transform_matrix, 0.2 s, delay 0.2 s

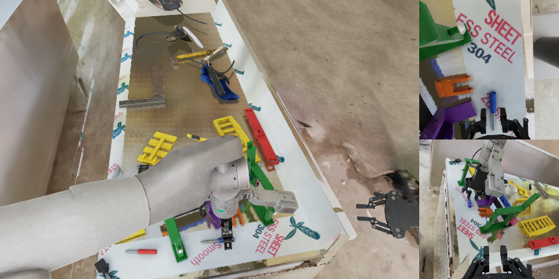R 334 -285 190, 40 82 -40, 88 -22 42, 17. L 394 -13 48, 0 -7 -100, -100 8 -1, 22. Camera 121 71 694, 68 -10 -73, -15 -99 0
right matrix: -0.262 0.879 0.399 0.334 0.522 -0.219 0.825 -0.285 0.812 0.424 -0.401 0.190; gripper: 0.017
left matrix: -0.082 -0.997 0.003 0.394 -0.994 0.082 -0.070 -0.013 0.070 -0.008 -0.998 0.048; gripper: 0.022

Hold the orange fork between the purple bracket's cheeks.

left matrix: -0.086 -0.996 -0.003 0.393 -0.994 0.086 -0.069 -0.014 0.069 -0.003 -0.998 0.028
